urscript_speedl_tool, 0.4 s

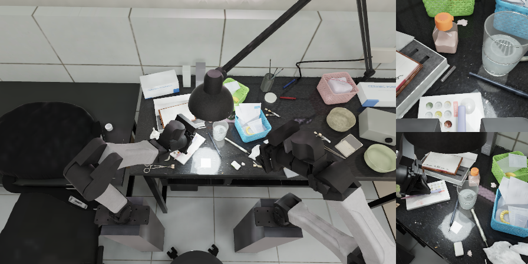R 226 702 330, -46 58 67, 83 0 56, 50. L -27 891 477, 53 60 60, 75 1 -66, 7. Camera 929, 1 86 51, 100 -1 0

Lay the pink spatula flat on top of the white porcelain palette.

speedl(in_tool([0.000, 0.000, 0.000, 0.00, 0.00, 0.00]), a=5) # right
rq_move(83) # right
speedl(in_tool([0.002, 0.003, 0.001, 0.00, 0.01, 0.00]), a=5) # left
rq_move(255) # left
